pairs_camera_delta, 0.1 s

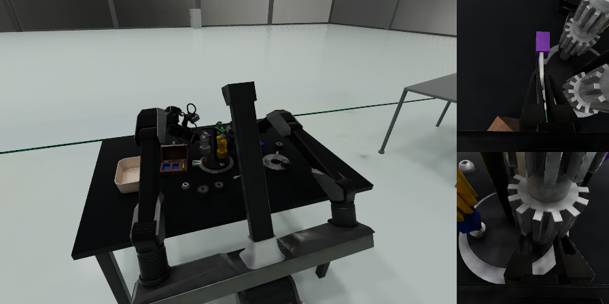R -41 -8 1199, -91 42 -3, -27 -52 81, 20. L -138 -63 1164, 63 23 74, 63 42 -66, 4. Camera 680, 0 -85 -53

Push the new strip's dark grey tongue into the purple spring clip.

R: grip=-20 | L: position x=+0 y=+0 z=+0 rotation rx=+0.7 ry=+0.2 rz=-0.2 grip=+20
